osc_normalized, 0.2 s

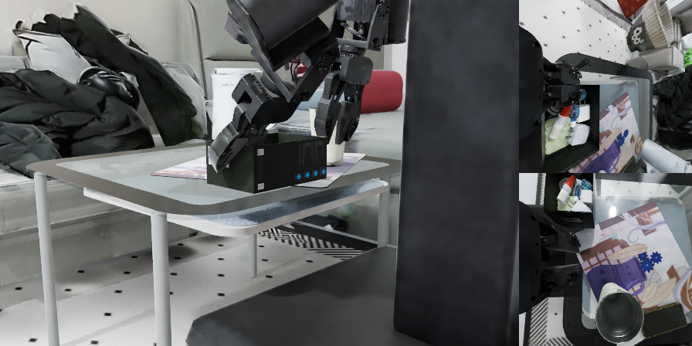R 116 -81 77, 17 10 -98, 1 -99 -10, 29. L 108 199 65, 67 0 -75, 0 -100 0, 2. Camera -510 720 198, 71 -68 -18, -69 -72 0

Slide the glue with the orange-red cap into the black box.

[0.000, 0.000, 0.000, 0.000, 0.000, 0.000, 0.28, 0.109, -0.002, -0.001, 0.000, 0.000, 0.000, 1.00]
